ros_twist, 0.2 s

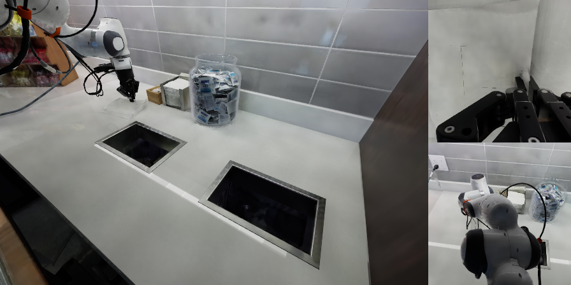R 696 241 20, 0 0 -100, 97 25 0, 9. Camera 227 -578 403, 66 43 -61, 56 -83 2

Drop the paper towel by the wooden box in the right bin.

twist: {linear: {x: 0.000, y: 0.000, z: 0.000}, angular: {x: 0.00, y: 0.00, z: 0.00}}
gripper: {position: 0.000}
